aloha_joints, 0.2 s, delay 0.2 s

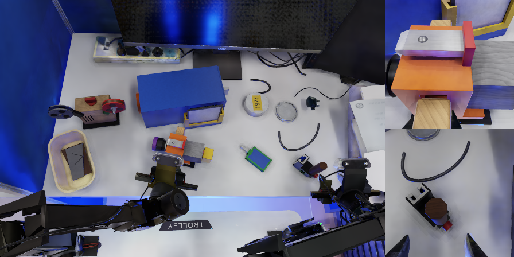R joints -74 43 33 -63 -45 -67, 154 -397 113, 71 0 -71, 1 -100 1, 48. L joints -75 90 32 12 -51 -40, 215 30 58, 84 -21 -49, -23 -97 1, 24. Camera 7 -2 856, 37 -3 -93, -2 -100 3
[-1.303, 1.574, 0.554, 0.207, -0.889, -0.692, 0.27, -1.287, 0.752, 0.572, -1.101, -0.782, -1.173, 0.55]

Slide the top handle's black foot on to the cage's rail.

[-1.303, 1.549, 0.573, 0.168, -0.888, -0.697, 0.00, -1.185, 0.733, 0.524, -0.984, -0.754, -1.042, 0.54]
